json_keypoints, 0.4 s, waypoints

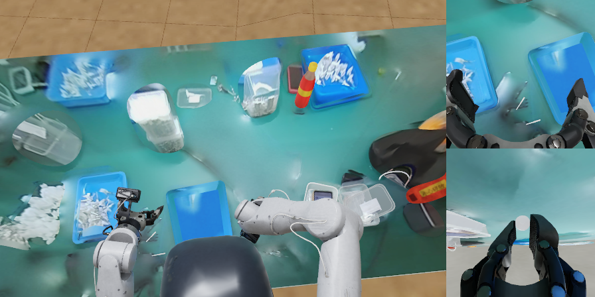R 478 -192 53, 40 -28 -87, 59 81 1, 17. L 451 236 239, 79 -13 -60, -18 -98 -2, 121. Camera 75 -23 1335, 46 -2 -89, -6 -100 -1
{"right": {"points": [430.6, -158.6, 158.3, 467.3, -207.6, 53.3, 489.3, -177.2, 53.6]}, "left": {"points": [355.7, 251.3, 310.8, 438.3, 166.7, 237.5, 462.9, 305.1, 240.3]}}

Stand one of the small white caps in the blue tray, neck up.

{"right": {"points": [425.1, -40.8, 170.9, 455.4, -52.3, 54.9, 471.1, -40.8, 59.6]}}
